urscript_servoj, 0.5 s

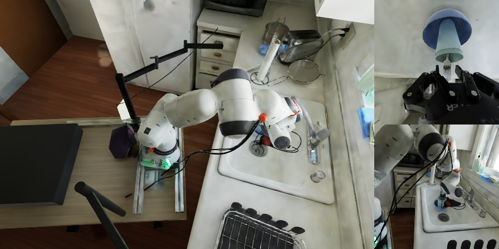R joints -29 41 36 -117 73 150 -140, 614 182 2, 27 76 -59, -95 32 -2, 48. Camera 87 -469 981, 2 54 -84, 100 -4 0
servoj([-0.5007, 0.7183, 0.6254, -2.0363, 1.2675, 2.6160, -2.4507])
rq_move(115)

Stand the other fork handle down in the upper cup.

servoj([-0.6553, 0.3423, 0.6226, -2.2787, 1.2268, 2.3768, -2.3381])
rq_move(114)
